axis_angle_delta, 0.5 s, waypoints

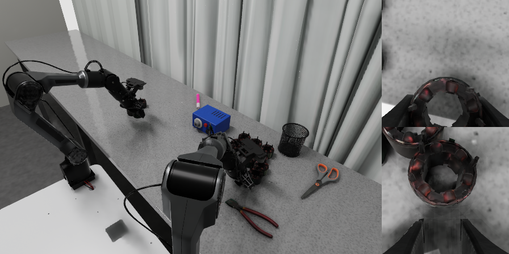R 361 -185 22, 45 -17 -88, -27 -96 4, 28. L 292 333 69, 46 8 -89, 20 -98 1, 45. Camera -119 -447 626, 54 59 -60, 74 -68 1

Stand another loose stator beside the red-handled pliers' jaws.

right position: 0.2 0.6 1.1; rotation: 0.72 -0.69 -0.08 3.0; gripper: 2.8
left position: 0.1 0.1 1.1; rotation: 0.45 -0.84 -0.29 1.7; gripper: 3.0
